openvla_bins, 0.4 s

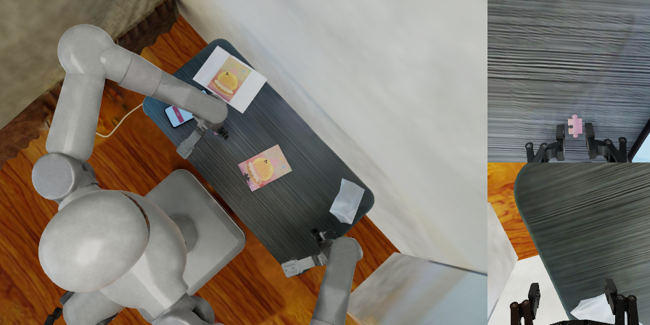R 235 252 1204, 0 12 99, -47 -88 11, 70. L -90 -108 1331, 0 14 99, -75 -65 9, 22. Camera 1330, 0 -13 -99

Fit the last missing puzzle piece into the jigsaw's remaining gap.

128 128 128 128 128 128 255 127 128 134 129 128 129 84
